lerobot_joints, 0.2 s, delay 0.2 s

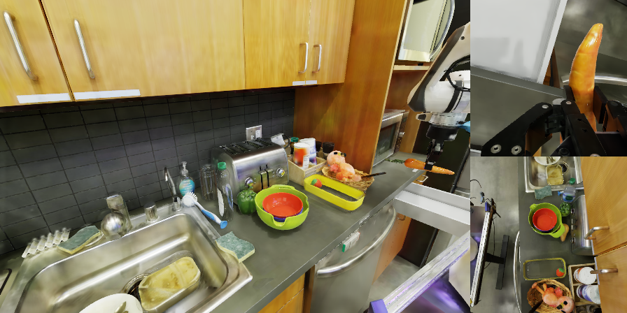R joints -33 6 -22 -140 9 146 -86, 279 -399 288, 4 2 -100, -38 92 0, 23. Camera -16 584 630, 85 -39 -35, -44 -90 -6
{"j1.pos": -33.5, "j2.pos": 6.3, "j3.pos": -21.8, "j4.pos": -139.9, "j5.pos": 9.1, "j6.pos": 146.4, "j7.pos": -85.8, "grip.pos": 27}

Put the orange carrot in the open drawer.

{"j1.pos": -38.4, "j2.pos": 16.9, "j3.pos": -21.6, "j4.pos": -130.1, "j5.pos": 13.8, "j6.pos": 145.9, "j7.pos": -97.0, "grip.pos": 0}
